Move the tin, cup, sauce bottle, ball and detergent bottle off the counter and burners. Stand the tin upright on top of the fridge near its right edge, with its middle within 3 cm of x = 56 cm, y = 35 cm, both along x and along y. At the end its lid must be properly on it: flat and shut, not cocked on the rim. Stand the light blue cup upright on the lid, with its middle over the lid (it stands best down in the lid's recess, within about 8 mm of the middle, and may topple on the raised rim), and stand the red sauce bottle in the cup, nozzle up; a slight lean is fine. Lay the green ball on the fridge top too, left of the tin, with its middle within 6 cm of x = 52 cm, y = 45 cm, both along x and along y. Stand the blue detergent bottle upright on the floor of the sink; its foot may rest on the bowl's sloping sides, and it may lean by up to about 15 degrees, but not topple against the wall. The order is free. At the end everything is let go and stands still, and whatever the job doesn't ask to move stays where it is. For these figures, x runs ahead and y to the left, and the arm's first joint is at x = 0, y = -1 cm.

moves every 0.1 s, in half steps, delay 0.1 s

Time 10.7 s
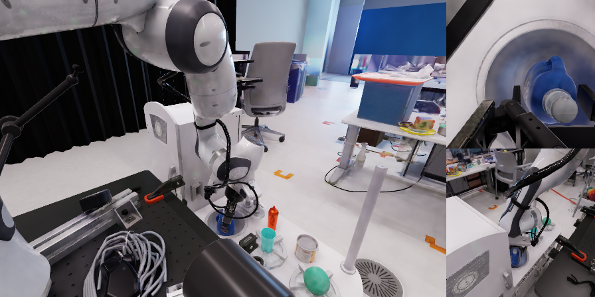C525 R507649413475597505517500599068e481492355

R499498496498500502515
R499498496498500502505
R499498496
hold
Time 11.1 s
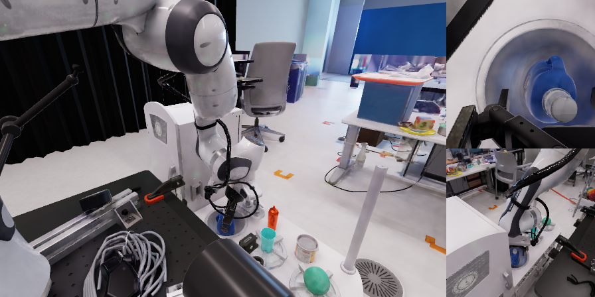C525 R507649413474597505517500599087e481492355

hold
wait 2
R498474486
R496448472
R504412473
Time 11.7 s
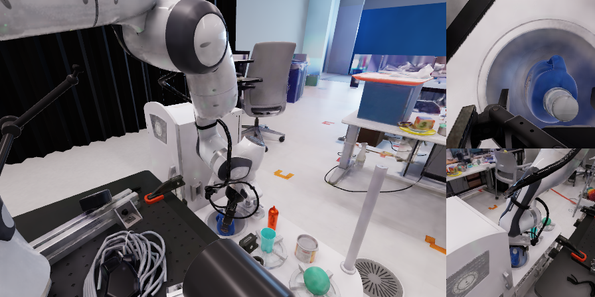C525 R507649412474596504517500599087e481491355

R511380476
R502350473501502496500
R487334466499504496500
R491326437497512492500
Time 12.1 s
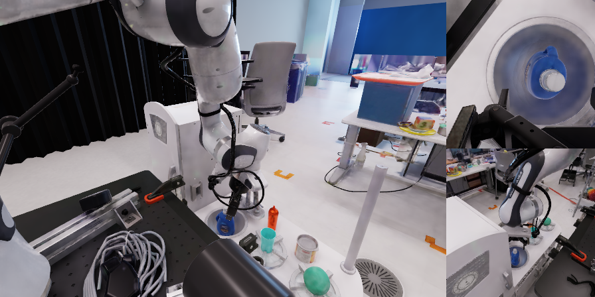C525 R510636411475597505518500598087e483479353

R502326413496520486500
R537354379493530481500
R562382358493534477500
R585424344492538475500
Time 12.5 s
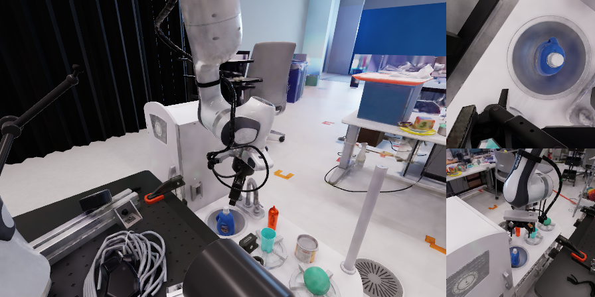C525 R515615402480598505526501597087e481459350

R596456341492538475500
R606484349493538477500
R613502360493536477500
R619518374495530480500
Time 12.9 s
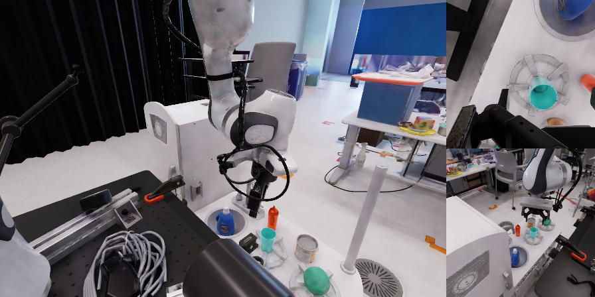C525 R534610376492600501544503590087e483451343

R625532385495524482500
R626548395498516488500
R630560405501508490500
R616564419503502492500
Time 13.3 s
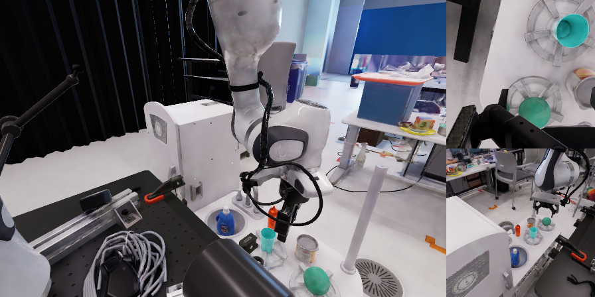C525 R549612360497600499553503585087e489454338

R601566429503498493500
R576558451
R556548470
R533532493
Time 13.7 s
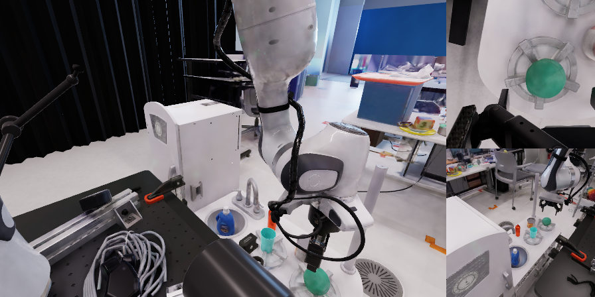C525 R564620346499600499555501584087e497463331

R517518508
R506510515
R502504516
R499502510
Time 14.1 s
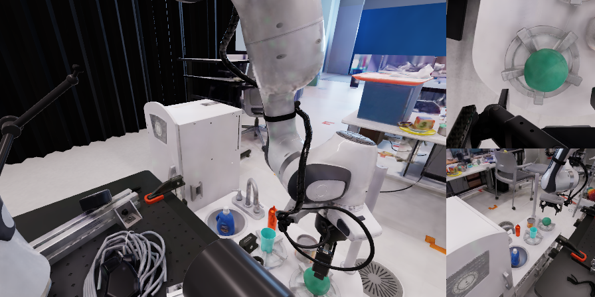C525 R567623346500600499554500584087e499467330

hold
hold
R499502496
hold
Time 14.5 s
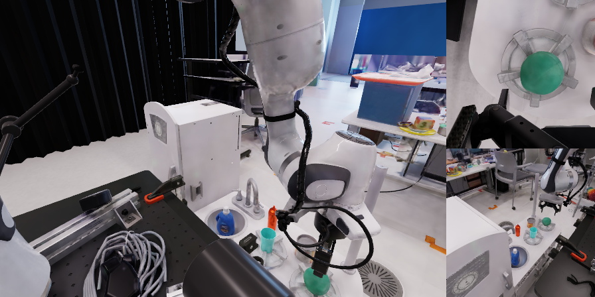C525 R567623346500600500553500585087e499467330

hold
hold
hold
hold
hold
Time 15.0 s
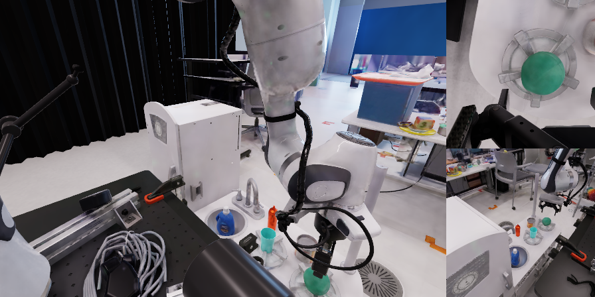C525 R567624346500600500553500585087e499468330

hold
R500518500
R500538502
R500568502
R503590504
R507594503
R512590502
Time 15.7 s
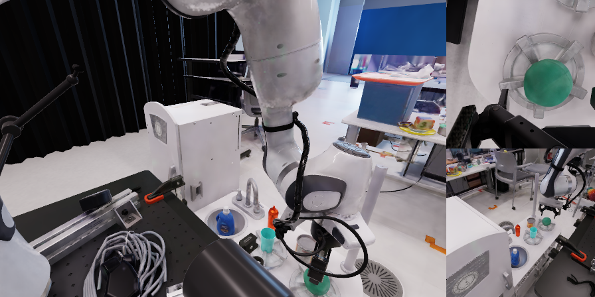C525 R565631346498600500553501585087e500474330

R517570504
R519552503501504496500
R519532505501504496500
R517516506501504496500
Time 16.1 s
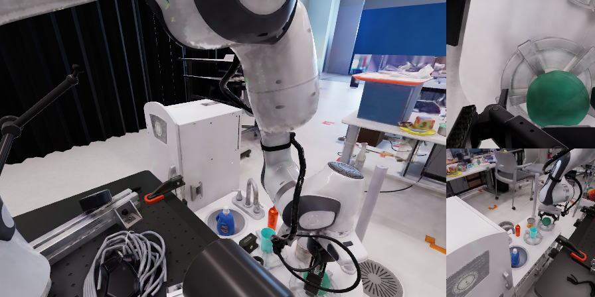C525 R565642346498600499552502585087e501483330

R515506504
R511502505
R508502503
R506502501
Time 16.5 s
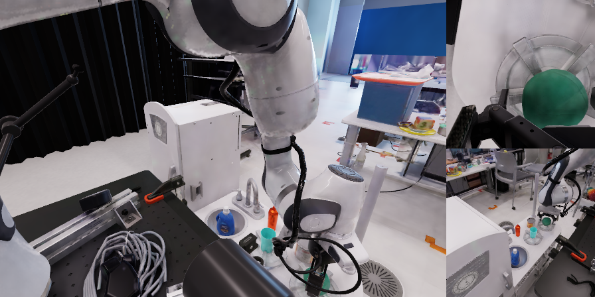C525 R566643347498600500552501585087e501486330

R504504499500504498460
R502504500500502498460
R502502500500500498460
R502502500500500498460
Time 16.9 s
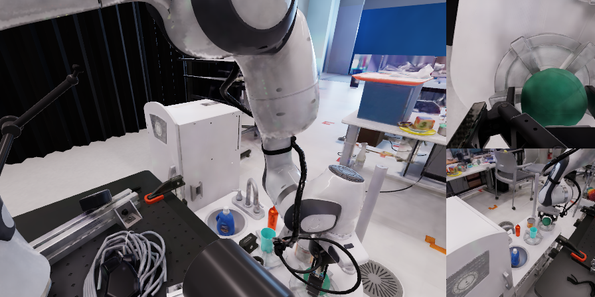C525 R566643347499600500554501584070e501486330

R502500500500500498460
R500500500500500498460
R500500500500500500460
R498500500500500500460
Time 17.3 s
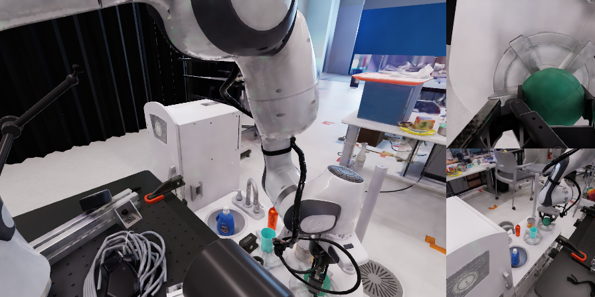C525 R567643347500600500554500584055e501486330

hold
R483476496
R470452490
R456410504
R448368518
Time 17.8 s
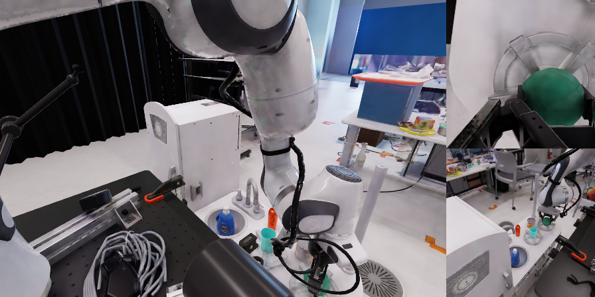C525 R566643347501600500554500584055e501484330

R435334542
R423314555
R406310566
R396314563497500507490
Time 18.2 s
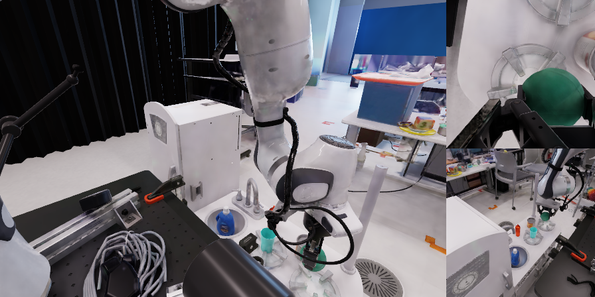C525 R563625355502600502553497585055e497468333

R387322561495502507490
R387330557495502507490
R385336559495502507490
R385340561495502509490
